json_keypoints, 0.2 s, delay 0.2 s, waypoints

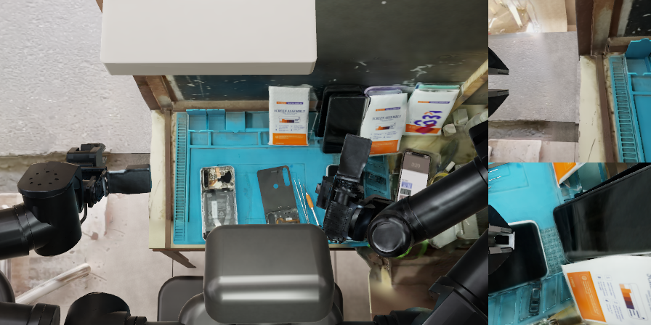R 287 -170 48, 38 -11 -92, -27 -96 0, 14. L 341 311 107, 51 0 -86, -86 0 -51, 16. Camera 57 22 1302, 22 0 -98, 0 -100 0
{"right": {"points": [241.3, -157.1, 158.1, 292.1, -153.9, 48.1, 282.8, -186.7, 48.2]}, "left": {"points": [279.7, 310.9, 210.7, 325.4, 310.6, 98.3, 356.1, 310.5, 116.4]}}

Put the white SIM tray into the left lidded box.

{"right": {"points": [259.4, -103.9, 175.8, 308.4, -106.4, 65.8, 303.1, -125.7, 65.8]}, "left": {"points": [279.1, 310.5, 211.0, 325.8, 310.6, 98.9, 356.6, 310.5, 117.5]}}
